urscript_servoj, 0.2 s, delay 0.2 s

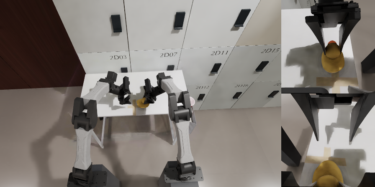R joints 7 139 110 -55 -57 -84, 462 -75 59, -4 83 -55, 100 6 1, 38. L joints -14 133 107 -43 49 67, 469 29 86, 5 -79 -62, -100 -2 -5, 74. Camera -123 -47 987, 57 0 -82, -4 -100 -3
servoj([0.1240, 2.4276, 1.9205, -0.9597, -0.9887, -1.4638]) # right
rq_move(126) # right
servoj([-0.2409, 2.3258, 1.8677, -0.7419, 0.8523, 1.1610]) # left
rq_move(0) # left

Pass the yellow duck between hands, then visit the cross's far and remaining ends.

servoj([0.1220, 2.4311, 1.8949, -0.9538, -1.0058, -1.4758]) # right
rq_move(255) # right
servoj([-0.2472, 2.3602, 1.8578, -0.7757, 0.8725, 1.1803]) # left
